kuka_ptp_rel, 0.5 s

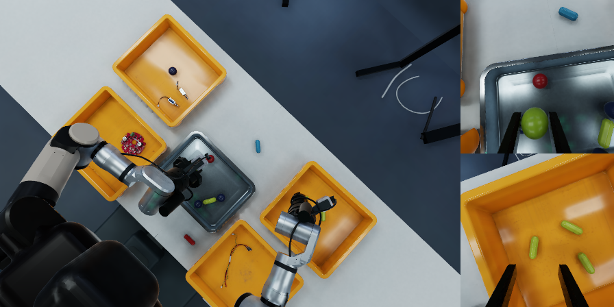R joints -56 -45 30 -66 -39 67 -45, 501 -317 93, 33 -11 -94, -34 -94 0, 54. L joints -53 39 -69 -113 8 83 10, 325 73 80, 52 -2 -85, -16 -99 -7, 33. Camera 410 -26 1190, 4 4 -100, 70 -72 0

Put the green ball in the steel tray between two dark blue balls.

R: GRIP(55.0)
L: PTP_REL {A1 4.18, A2 -0.57, A3 -11.97, A4 -8.41, A5 -10.39, A6 5.09, A7 -13.16}
L: GRIP(22.6)
